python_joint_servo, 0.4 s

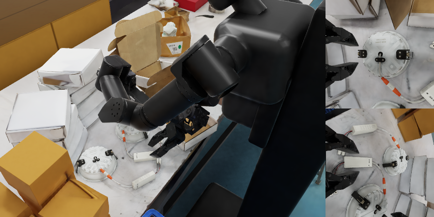R joints -26 -16 89 -101 -52 27 -47, 238 181 47, 49 50 -71, 71 -70 -1, 50. L joints -43 21 -44 -73 -76 -60 -69, 481 112 77, 23 -1 -97, 5 100 0, 45. Camera -258 772 1040, 43 -57 -70, -80 -60 0
right.servo_j([-0.454, -0.283, 1.547, -1.757, -0.905, 0.480, -0.819])
right.gripper.move(0.050)
left.servo_j([-0.749, 0.369, -0.770, -1.272, -1.327, -1.039, -1.203])
left.gripper.move(0.045)

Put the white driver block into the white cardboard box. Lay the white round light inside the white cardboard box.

right.servo_j([-0.443, -0.252, 1.561, -1.655, -0.866, 0.423, -0.766])
right.gripper.move(0.003)
left.servo_j([-0.766, 0.343, -0.807, -1.191, -1.420, -1.016, -1.090])
left.gripper.move(0.000)
